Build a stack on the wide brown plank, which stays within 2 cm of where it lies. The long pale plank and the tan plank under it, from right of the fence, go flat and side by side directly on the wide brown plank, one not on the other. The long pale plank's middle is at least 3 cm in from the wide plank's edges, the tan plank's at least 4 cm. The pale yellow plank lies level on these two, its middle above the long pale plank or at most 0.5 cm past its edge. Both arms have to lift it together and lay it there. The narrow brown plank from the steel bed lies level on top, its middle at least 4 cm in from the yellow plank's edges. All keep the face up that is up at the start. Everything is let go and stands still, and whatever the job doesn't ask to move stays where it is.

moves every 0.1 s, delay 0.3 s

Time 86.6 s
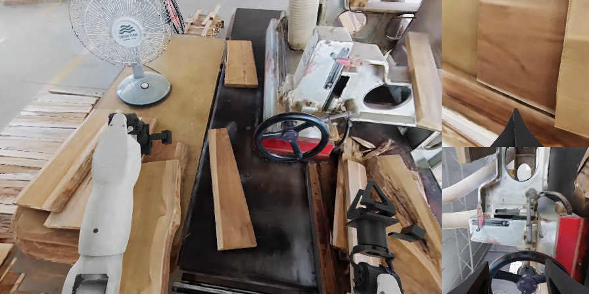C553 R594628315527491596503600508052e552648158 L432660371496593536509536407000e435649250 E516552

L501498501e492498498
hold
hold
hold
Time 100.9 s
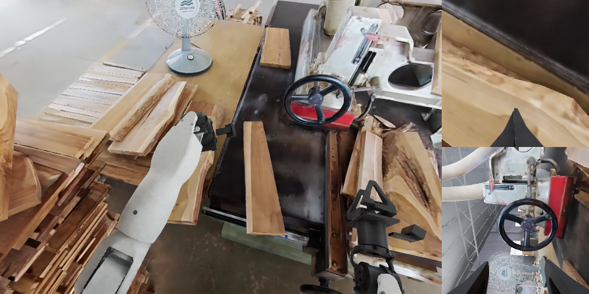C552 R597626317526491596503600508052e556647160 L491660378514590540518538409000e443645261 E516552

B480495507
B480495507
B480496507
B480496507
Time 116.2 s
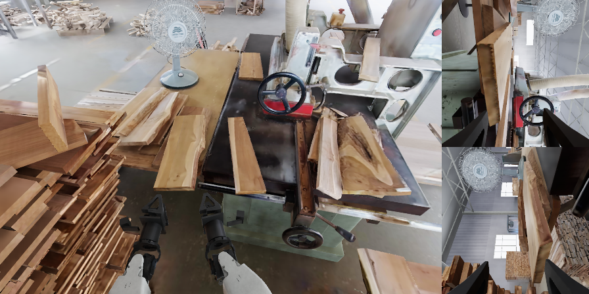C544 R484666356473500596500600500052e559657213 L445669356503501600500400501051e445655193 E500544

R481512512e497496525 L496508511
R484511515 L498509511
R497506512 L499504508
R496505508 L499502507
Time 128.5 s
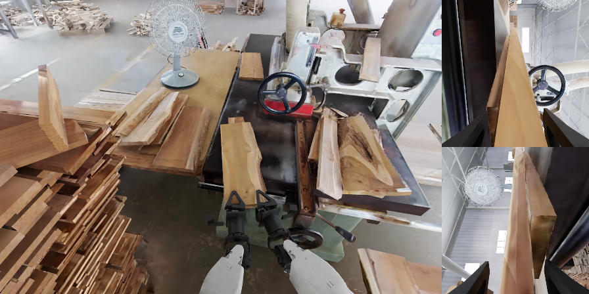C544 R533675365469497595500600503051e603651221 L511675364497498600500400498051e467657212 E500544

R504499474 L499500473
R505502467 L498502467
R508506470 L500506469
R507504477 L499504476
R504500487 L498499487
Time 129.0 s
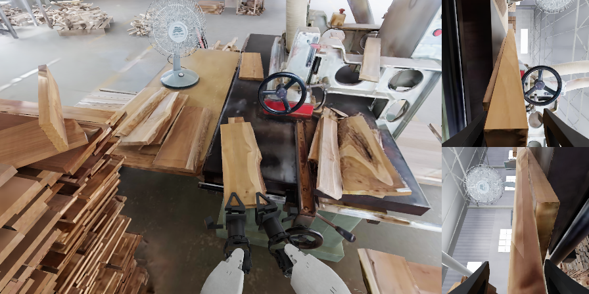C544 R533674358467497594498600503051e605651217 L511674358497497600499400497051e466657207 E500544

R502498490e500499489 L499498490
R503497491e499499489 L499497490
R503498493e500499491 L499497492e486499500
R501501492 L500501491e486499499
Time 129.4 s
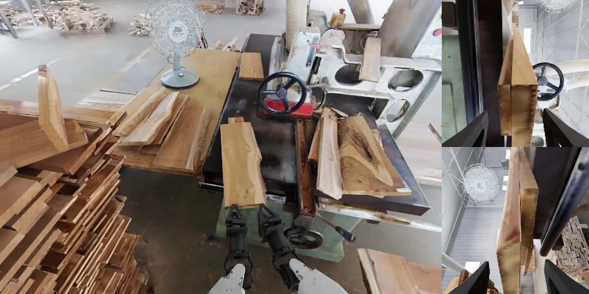C544 R535676352468498595499600502051e608650210 L511676351497499600500400499051e464657201 E500544

R500500492 L497501493
R500499491 L495498495
R500500494e502498495 L498497496e493499499
R502500494 L499499494
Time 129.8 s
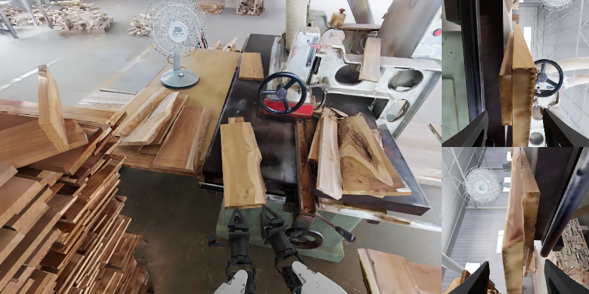C544 R536675350468498595499600502051e608650208 L512677348498499600500400499051e461657200 E500544

R502499493 L498499493
R502499493 L498498493
R502500495 L499499495
R502499498 L499500497
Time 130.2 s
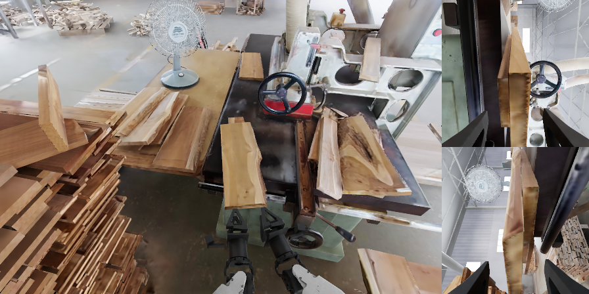C544 R536675347468498595498600502051e609650206 L511675346497498600500400498051e460657199 E500544

R501498499
R501498500
R501498500
hold
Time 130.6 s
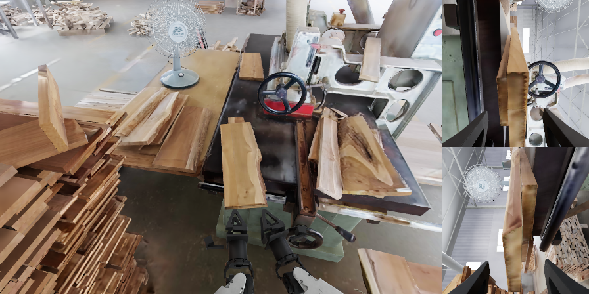C544 R536675346468498595499600502051e609650205 L511675345497498600500400498051e459657197 E500544

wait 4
L499497500e500499498
L496491499500502498500e500498493
L492484498499505496500e500497485
L486477495499506495500e500496477
L481470491499507495500e500495472
L479466486499509496500e499493467
L476462482499510498500e499491465
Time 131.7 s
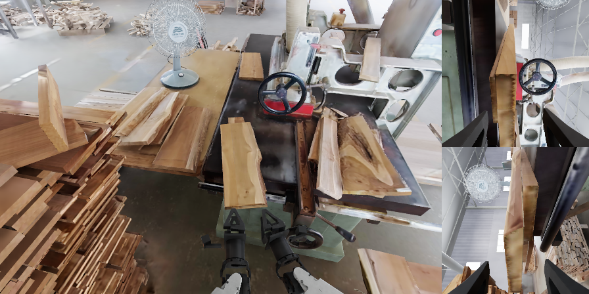C544 R536675346468498595499600502051e609650205 L508670345502498600496400498051e459656193 E500544

L474462479500510500500e500490464
L475463476500510502500e501489466
L477467475499509504500e501489468
L481472476499507505500e500490473
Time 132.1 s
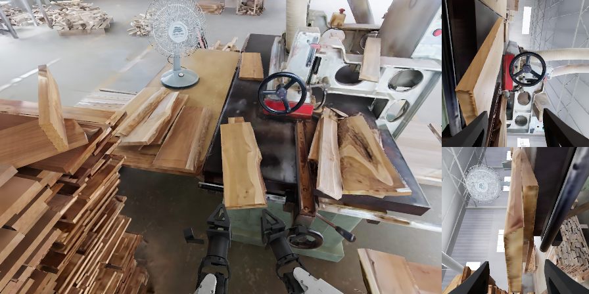C544 R536675346468498595499600502051e609650205 L498655339516498599493400499051e458654181 E500544

L486478481500505504500e500491479
L492488488499503502500e501494487
L498495495e502497495
hold
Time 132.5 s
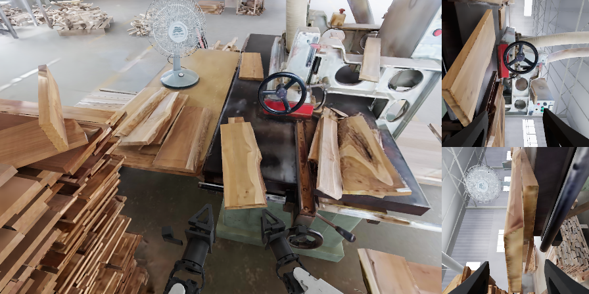C544 R536675346468498595499600502051e609650205 L490643330527500596500400500051e457651171 E500544

hold
hold
hold
hold
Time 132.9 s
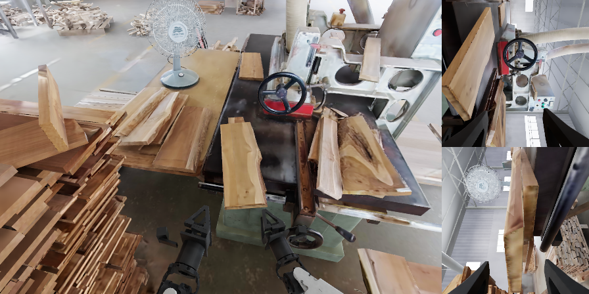C544 R536675346468498595499600502051e610649205 L490643329528501596500400501051e457650169 E500544

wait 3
R518486494
R536473489
R549467486
R552469486500501499500
R541477489500503502500e517486475
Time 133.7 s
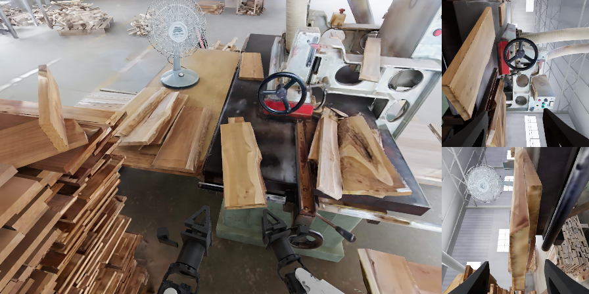C544 R544668344469497595498600503051e616646201 L490643329528501596500400501051e458650169 E500544

R533484493500504504500e500495476
R528489495499506506500
R528494500498508509500
R532493506500511510500
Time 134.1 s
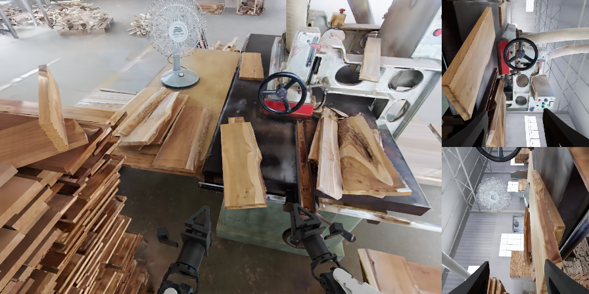C544 R562658343474494596498600505051e625641195 L490643329528501596500400501051e458650169 E500544

R524495508501509508500e467514487
R523497509500511509500e455519488
R526502509499513512500
R517504506499509510500
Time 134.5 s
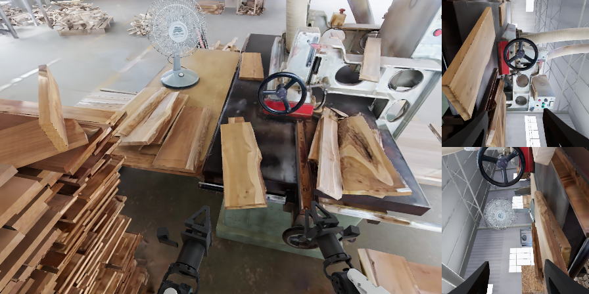C544 R576654345488492599487599506051e618643189 L490643329528501596500400501051e458650169 E500544

R520506508500508507500e461513498
R531506512501510507500e455515501
R530508511500510508500e452515502
R517518509499506507500e461512505
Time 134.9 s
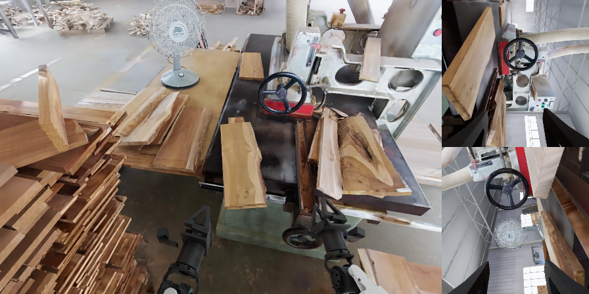C544 R585656347502492600477597508051e604649187 L490643329528501596500400501051e458650169 E500544

R512518508500502504500
R514516508500502503500
R512507506e482504506
R508505505e478505505
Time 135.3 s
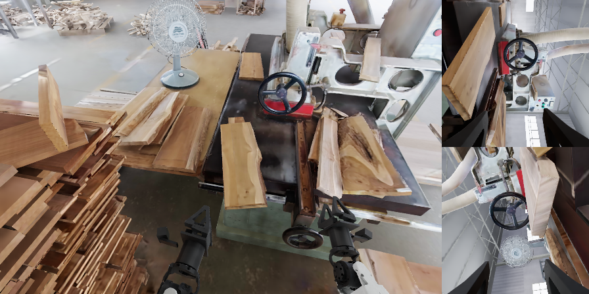C544 R591662350509494599471595509051e594652188 L490643329528501596500400501051e458650169 E500544

R503509504
R499511504
R504508503
R504504503e487502505
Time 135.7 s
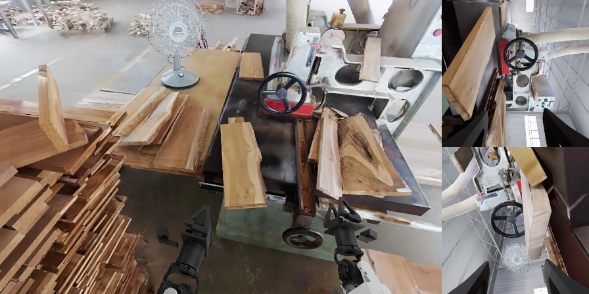C544 R597665352511493599470595510051e590654190 L490643329528501596500400501051e458650169 E500544

R504503504e484503505
R504504503
R497506503
R500503503
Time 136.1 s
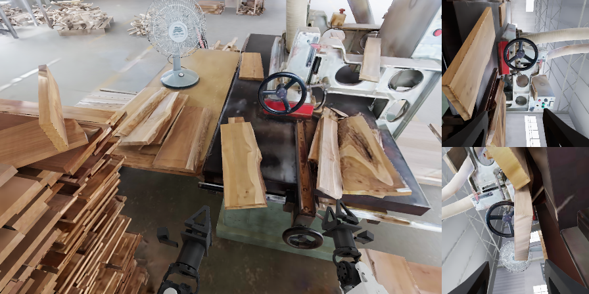C544 R601668352512493599471595510051e588654191 L490643329528501596500400501051e458650169 E500544

R500500502e492501503
R499497502e492500503
R498498502
R497499502
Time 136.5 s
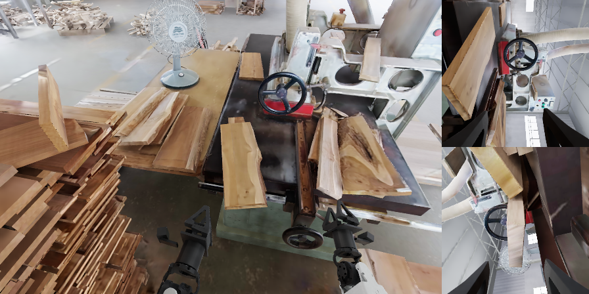C544 R600670353511494599471595509051e585655192 L490643329528501596500400501051e458650169 E500544

R498498502
R498499501
hold
hold
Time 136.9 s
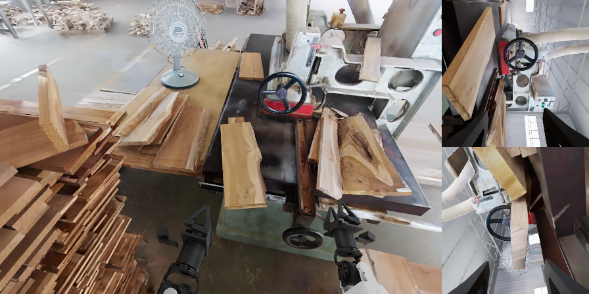C544 R600670353511493599470595510051e584655192 L490643329528501596500400501051e458650169 E500544

hold
hold
R500498500
hold
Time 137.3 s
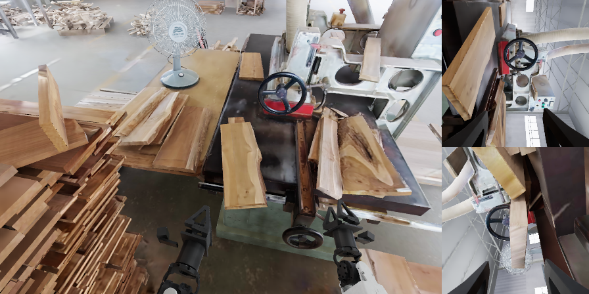C544 R600670353511493599470595510051e584655194 L490643329528501596500400501051e458650169 E500544

R501499511
R503499522
R503497530500500499500
R503493531
R504494528e493502528
R504496523e491501523
R504496518
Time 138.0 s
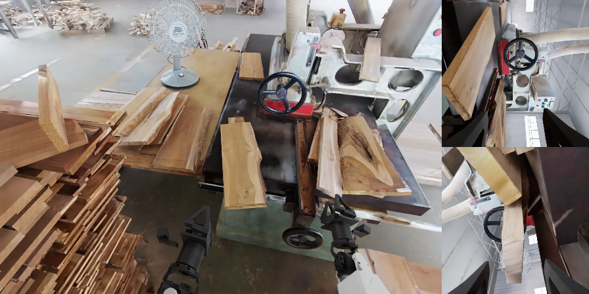C544 R600670362511493599470595510051e583656201 L490643329528501596500400501051e458650169 E500544

R500497510
R501498508
R501499508
R501500508
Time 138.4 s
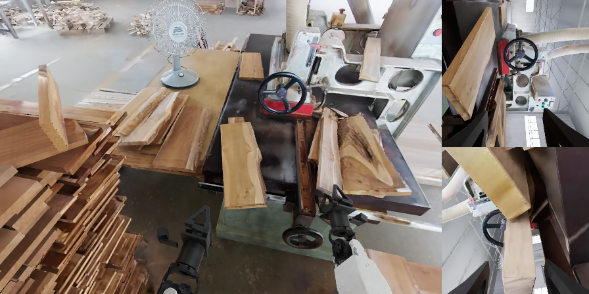C544 R601669370511493599470595510051e582657209 L490643329528501596500400501051e458650169 E500544

R501497509
R501496508
R501498508
R501498507
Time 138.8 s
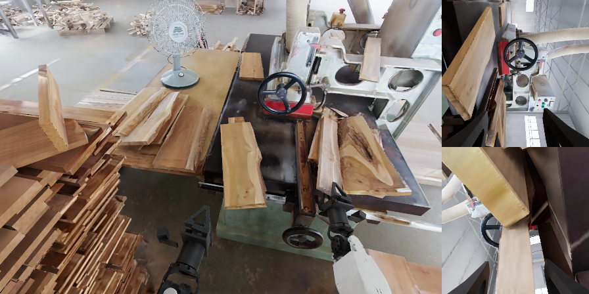C544 R602669373511493599470595510051e582657212 L490643329528501596500400501051e458650169 E500544

R501499504500500499460
R501498501500500499460
R501499500500500500462
R500499500500500500481
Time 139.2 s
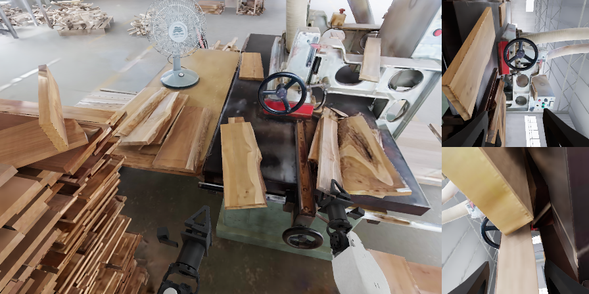C544 R602669375511493599470595510029e582657214 L490643329528501596500400501051e458650169 E500544

R500499500500500500482
R501499500500500500482
hold
hold
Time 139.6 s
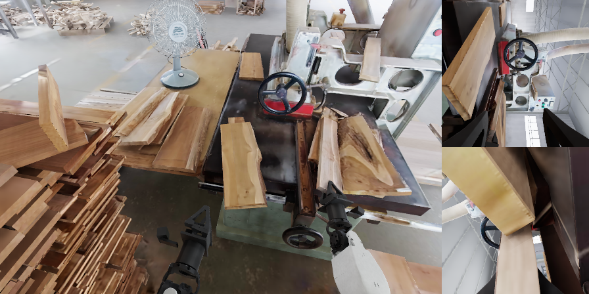C544 R601669375511494599471595509020e582657213 L490643329528501596500400501051e458650169 E500544

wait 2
R500485500502501499490
R500471500504502498490
R496461494504501495490
R491453488505500492490
R484456479505499489490
R481462477504498487490e503498474
R484470478503498488490e503497476
R491478487503499494490
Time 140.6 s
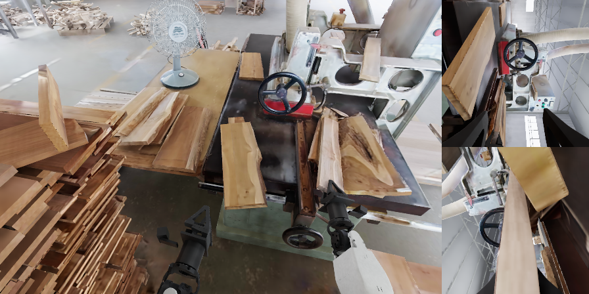C544 R598662370511496599478597507020e582657208 L490643329528501596500400501051e458650169 E500544

R494478489504500495490
R495475491504500493490
R494471490505499493490
R494473492505499494490
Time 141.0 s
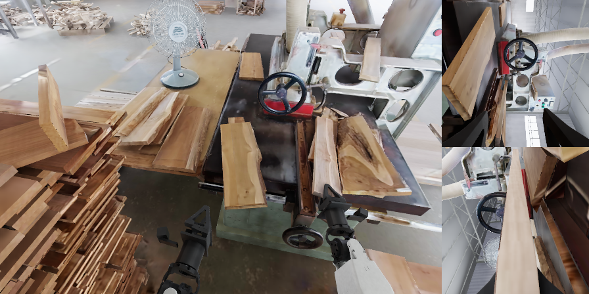C544 R591660363507499600489599502020e583656200 L490643329528501596500400501051e458650169 E500544

R495476494505499495490
R496477495505499496490
R497476495505500496490
R498475495506500496490
